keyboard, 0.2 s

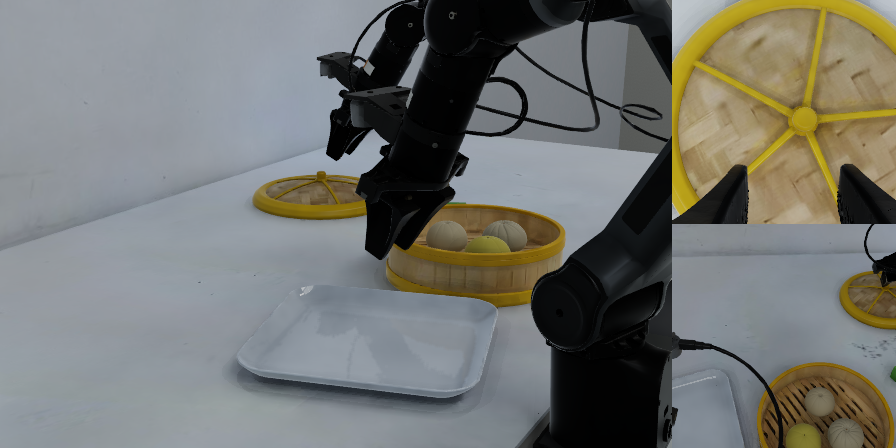R 6 297 1394, -42 89 20, 41 -1 91, 40. L 50 266 843, -29 93 22, -64 -2 -77, 32. Camera 387, 0 29 96, 100 0 0

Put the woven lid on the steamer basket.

R> a11 f1 w12 q1
